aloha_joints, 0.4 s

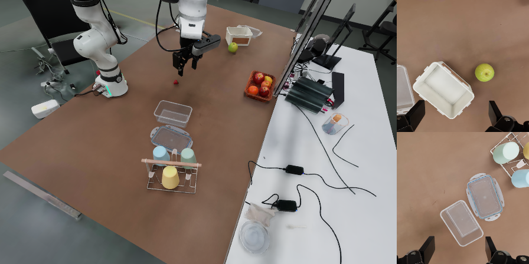R joints -5 2 -2 -96 -1 96 12, 557 -608 406, -5 -1 -100, -32 -95 2, 73. L joints 1 1 -8 -101 -1 103 9, 569 477 377, -1 -2 -100, -26 -96 2, 88. Camera 844 -1189 863, -20 56 -81, 90 43 8
[0.014, 0.011, -0.147, -1.765, -0.012, 1.795, 0.158, 1.00, -0.084, 0.034, -0.040, -1.672, -0.015, 1.667, 0.217, 0.82]

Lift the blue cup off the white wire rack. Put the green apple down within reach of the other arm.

[-0.009, -0.039, -0.165, -1.972, -0.019, 1.969, 0.391, 1.00, -0.141, 0.057, -0.098, -1.755, -0.006, 1.794, 0.336, 0.83]
